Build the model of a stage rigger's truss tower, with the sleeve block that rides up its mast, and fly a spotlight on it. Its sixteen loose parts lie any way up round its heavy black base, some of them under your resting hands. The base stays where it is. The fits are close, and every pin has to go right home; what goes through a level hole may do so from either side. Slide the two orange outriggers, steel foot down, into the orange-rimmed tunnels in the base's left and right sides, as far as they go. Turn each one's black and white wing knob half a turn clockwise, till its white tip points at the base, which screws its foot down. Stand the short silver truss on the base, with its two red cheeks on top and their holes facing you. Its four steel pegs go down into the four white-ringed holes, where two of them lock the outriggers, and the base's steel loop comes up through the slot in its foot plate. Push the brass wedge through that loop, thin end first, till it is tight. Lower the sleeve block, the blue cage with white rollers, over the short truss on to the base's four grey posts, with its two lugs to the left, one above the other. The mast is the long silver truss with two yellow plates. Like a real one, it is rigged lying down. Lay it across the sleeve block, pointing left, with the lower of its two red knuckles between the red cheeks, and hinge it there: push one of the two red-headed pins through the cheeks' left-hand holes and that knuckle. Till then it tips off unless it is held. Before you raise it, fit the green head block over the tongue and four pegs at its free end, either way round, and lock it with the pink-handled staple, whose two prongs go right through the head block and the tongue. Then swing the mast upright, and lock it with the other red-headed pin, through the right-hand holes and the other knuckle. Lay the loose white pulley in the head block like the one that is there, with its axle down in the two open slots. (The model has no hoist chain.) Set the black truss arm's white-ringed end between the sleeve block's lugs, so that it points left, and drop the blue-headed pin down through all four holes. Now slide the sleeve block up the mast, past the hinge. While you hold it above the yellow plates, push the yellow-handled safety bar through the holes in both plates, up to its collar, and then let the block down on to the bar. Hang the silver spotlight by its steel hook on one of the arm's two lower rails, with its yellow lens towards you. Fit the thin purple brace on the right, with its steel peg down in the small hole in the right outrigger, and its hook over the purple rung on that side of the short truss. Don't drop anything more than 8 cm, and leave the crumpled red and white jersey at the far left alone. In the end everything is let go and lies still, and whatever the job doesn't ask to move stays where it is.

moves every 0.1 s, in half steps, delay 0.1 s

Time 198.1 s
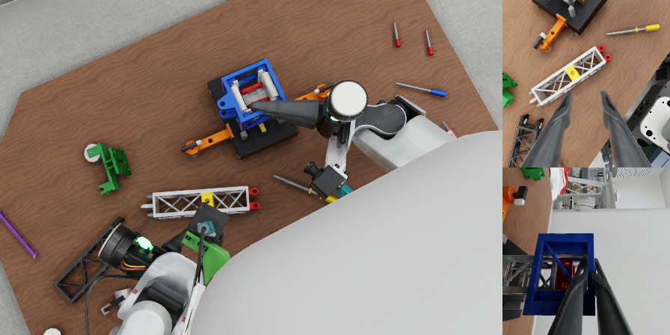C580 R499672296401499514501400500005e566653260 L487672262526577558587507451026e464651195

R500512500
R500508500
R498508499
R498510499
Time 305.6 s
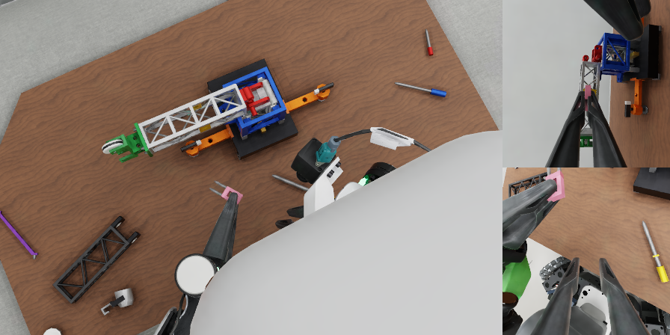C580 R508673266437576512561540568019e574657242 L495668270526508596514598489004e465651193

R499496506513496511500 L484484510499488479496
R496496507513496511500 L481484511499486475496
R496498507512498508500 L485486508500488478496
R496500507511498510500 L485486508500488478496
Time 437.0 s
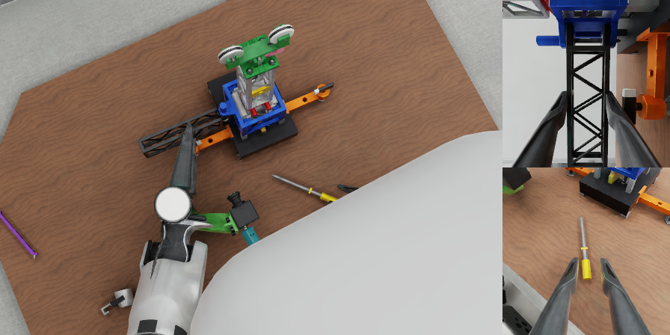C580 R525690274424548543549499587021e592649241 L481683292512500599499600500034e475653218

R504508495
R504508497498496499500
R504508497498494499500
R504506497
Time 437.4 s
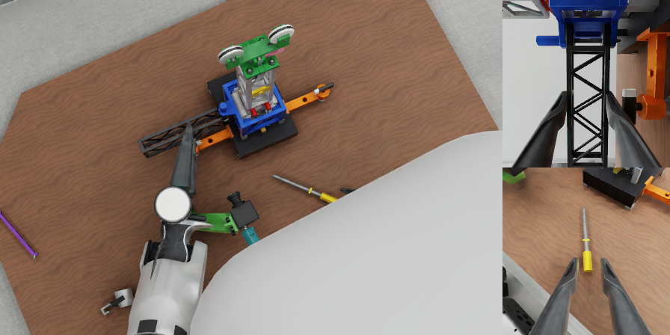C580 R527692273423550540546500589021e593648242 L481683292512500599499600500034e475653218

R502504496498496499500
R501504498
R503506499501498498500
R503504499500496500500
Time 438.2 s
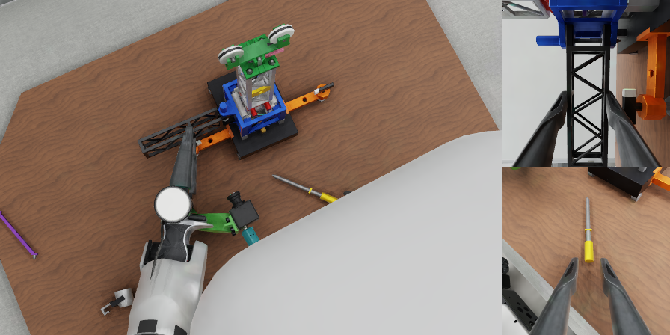C580 R528694272423552536542500591021e593648243 L481683292512500599499600500034e475653218

R501504498
R503504499
R503504499500496500500
hold
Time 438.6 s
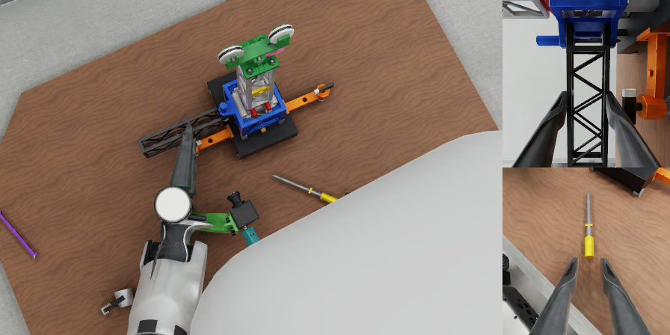C580 R529695272422553534540500591021e593648243 L481683292512500599499600500034e475653218

hold
hold
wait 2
R490506502
R481514506
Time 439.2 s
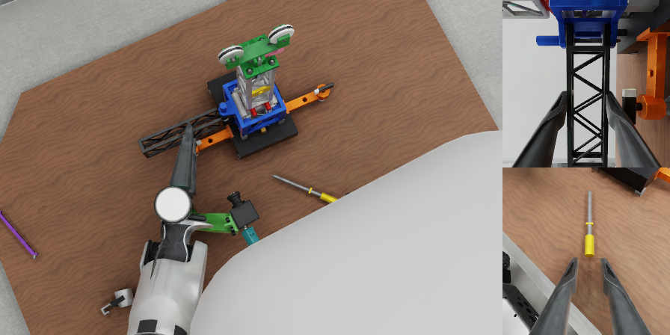C580 R529696272422553533539500592021e593648243 L481683292512500599499600500034e475653218

R479514507
R480512508
R480510508
R484508505
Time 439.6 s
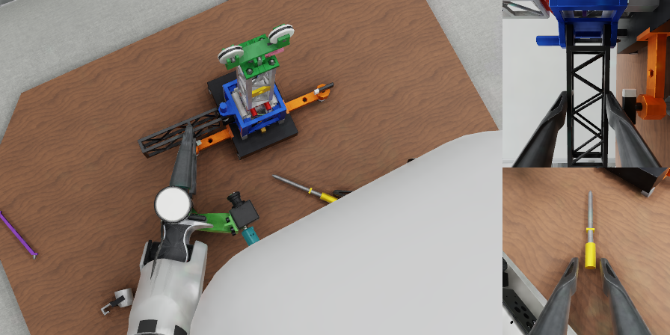C580 R525699273422553533539500592021e589650244 L481683292512500599499600500034e475653218

R489506504
R492506503
R495502502
hold
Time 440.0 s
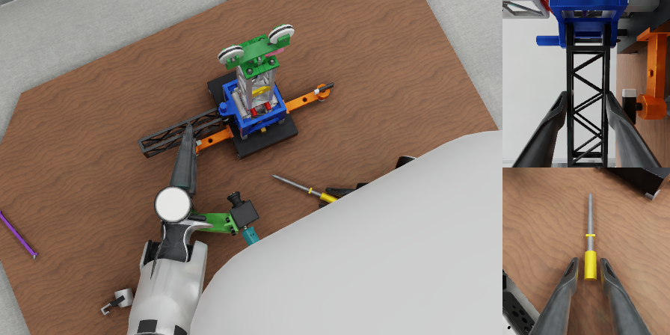C580 R523700274422553533539500592021e586652245 L481683292512500599499600500034e475653218

R498500499500500500479
R498500499500500500479
R500500500500500500490
R499500502500500500492
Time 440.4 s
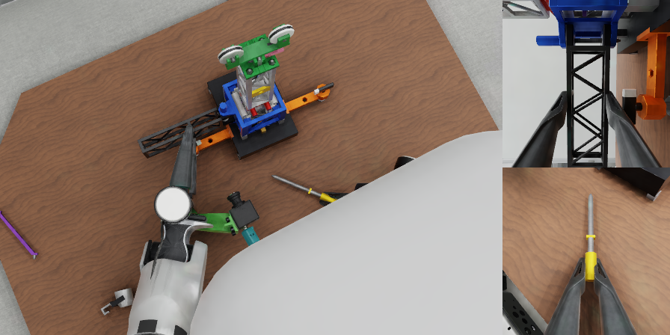C580 R522700274422553533539500592008e586652245 L481683292512500599499600500034e475653218

R500500500500500500492
R500500500500500500492
R500492500
R500484500
R502478501
R502474501
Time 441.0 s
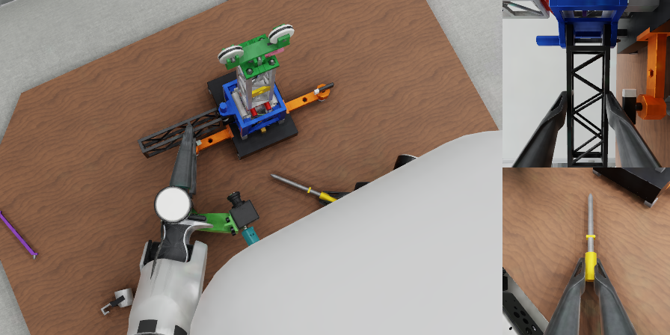C580 R522698274422553533539500592008e587651245 L481683292512500599499600500034e475653218

R502472501
R502472501
R502478501
R502490501
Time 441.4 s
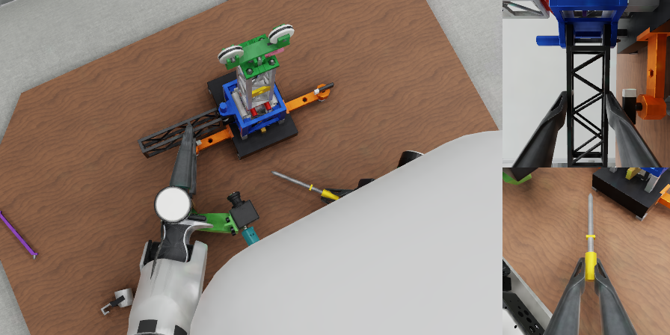C580 R522692274422553533539500592008e590650245 L481683292512500599499600500034e475653218

hold
hold
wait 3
R500492500496504505492
R498484499491508509492
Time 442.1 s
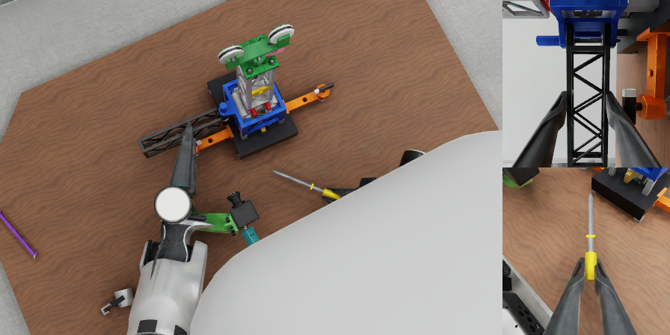C580 R522691274422553533540501592009e591649245 L481683292512500599499600500034e475653218

R496478498488512512492
R495474497484514514492
R493474496486514515492
R493474496486514515492
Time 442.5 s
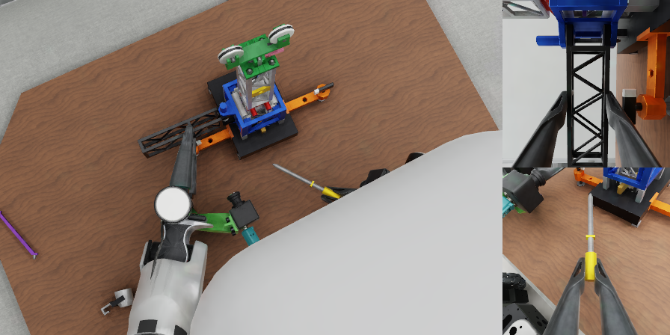C580 R522686274420549536547514587009e592649243 L481683292512500599499600500034e475653218

R493474496485514517492
R495478497487512514492
R493476496487514514492
R491474496485514517492
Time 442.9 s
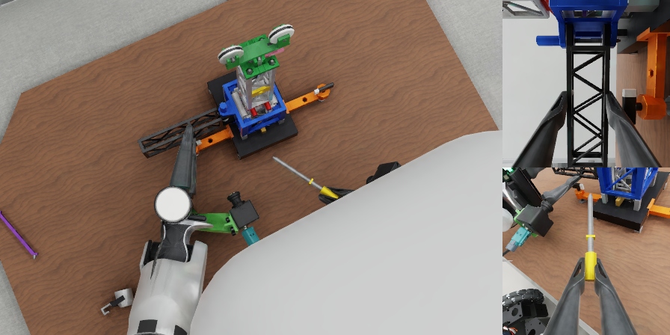C580 R520681274419544539553528580009e592649240 L481683292512500599499600500034e475653218

R493478496486512515492
R492476498486514515492
R491474496483516516492
R493480496487512514492
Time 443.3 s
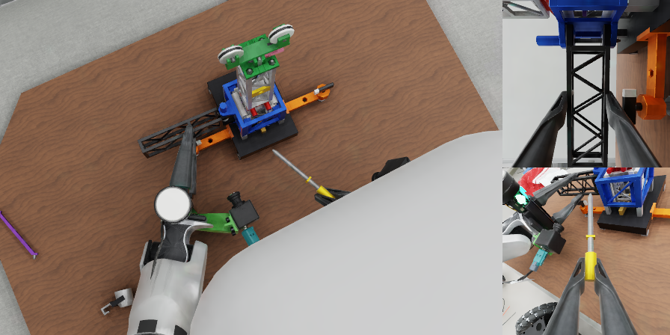C580 R519676273418539543557543570009e591649236 L481683292512500599499600500034e475653218

R493480496487512514492
R490476497484516519492
R492482498488512514492
R491482500487514514492
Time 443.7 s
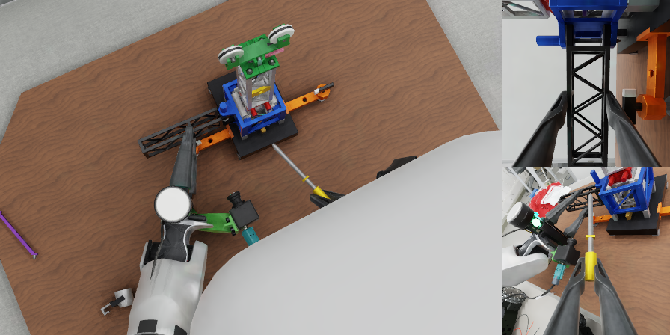C580 R517671272419535546558556560009e589650232 L481683292512500599499600500034e475653218

R488476501482518518492
R493484501487512514492
R492484503487512514492
R488478505481518520492
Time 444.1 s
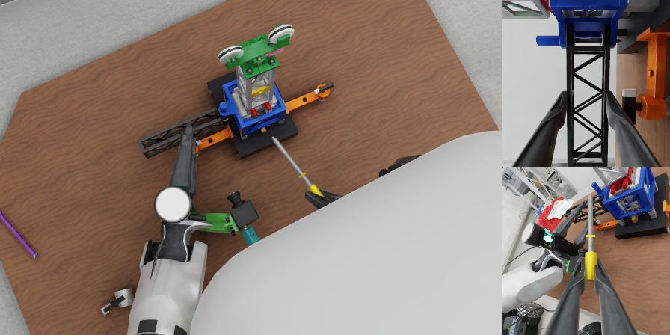C580 R515668273420532551557567547009e586651229 L481683292512500599499600500034e475653218

R486474506480520523492
R486476511480520522492
R486478515480520522492
R485478517480520522492
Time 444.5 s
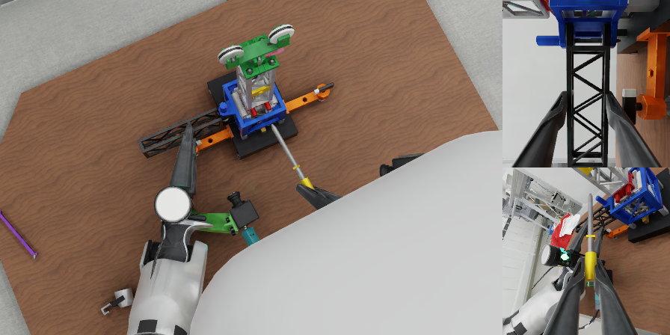C580 R513663274423528557551581528009e581652225 L481683292512500599499600500034e475653218

R490486511488512514492
R496494505497504505492
hold
hold
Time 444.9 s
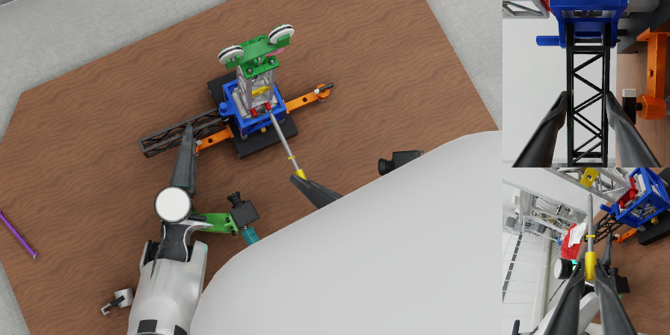C580 R511661276425527560546587519009e577653223 L481683292512500599499600500034e475653218

hold
L500496500
L500494500
L500490500
L500486500
L500484500
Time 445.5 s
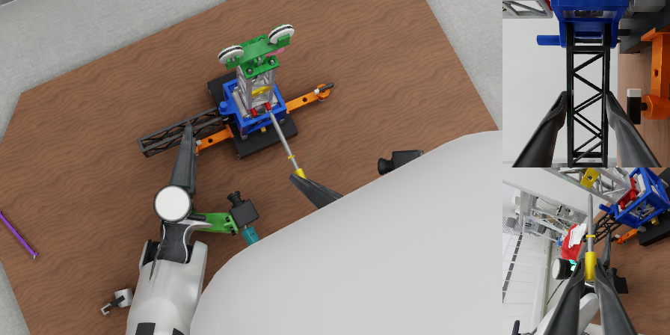C580 R511661276425526561546587519009e577653224 L481682292512500599499600500034e474653217

L500484500
L500490500
L500494500
hold
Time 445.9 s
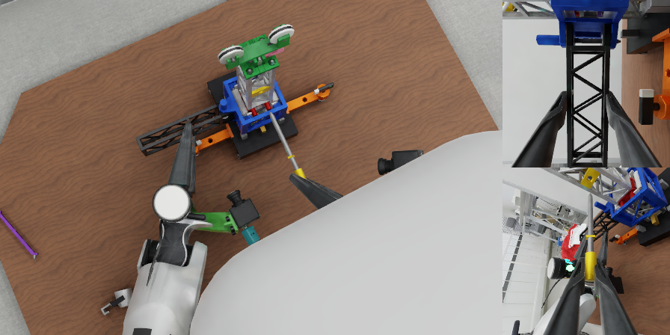C580 R511661276425526561546587519009e577653224 L481680292512500599499600500035e473653215

hold
hold
hold
hold
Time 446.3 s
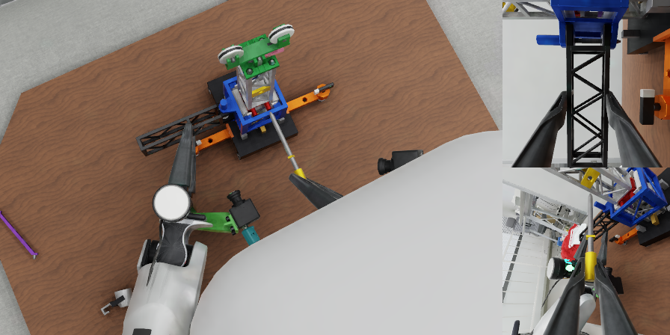C580 R511661276425526561546587519009e577653224 L481679292512500599499600500035e473653215

hold
hold
hold
hold
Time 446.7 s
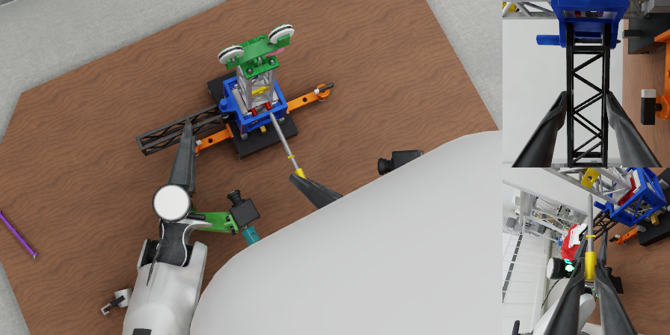C580 R511661276425526561546587519009e577653224 L481679292512500599499600500035e473653215

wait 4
L500494500
L500486500
L500480500
L500474500
